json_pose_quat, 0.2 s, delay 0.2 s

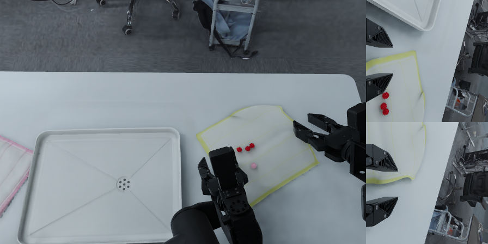R 549 -334 40, 74 38 -56, 46 -89 0, 45. L 432 -82 50, 77 12 -63, 25 -96 13, 45. Camera 152 -3 784, 47 0 -88, 0 -100 0
{"right": {"position": [0.549, -0.334, 0.040], "rotation": [0.111, -0.857, -0.209, -0.458], "gripper": 0.045}, "left": {"position": [0.432, -0.082, 0.050], "rotation": [0.004, 0.891, 0.144, 0.431], "gripper": 0.045}}

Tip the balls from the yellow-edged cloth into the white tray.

{"right": {"position": [0.550, -0.333, 0.039], "gripper": 0.044}, "left": {"position": [0.432, -0.087, 0.040], "rotation": [0.004, 0.893, 0.145, 0.427], "gripper": 0.044}}
